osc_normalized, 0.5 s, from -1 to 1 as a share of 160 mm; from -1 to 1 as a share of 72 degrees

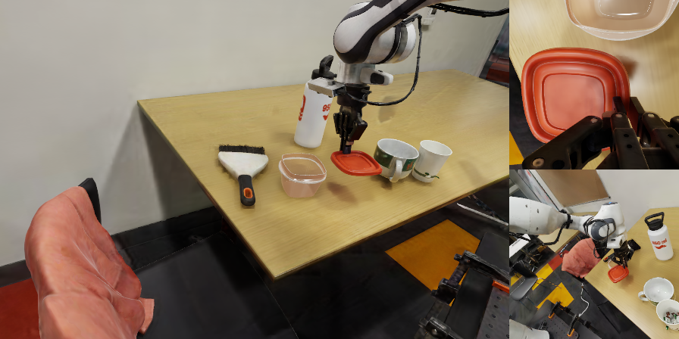R 554 -259 116, -21 12 -97, 79 -57 -24, 11. Camera 261 540 534, 49 -68 -54, -75 -64 12

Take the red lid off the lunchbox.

[-0.205, -0.138, -0.310, 0.002, 0.003, -0.004, 0.99]
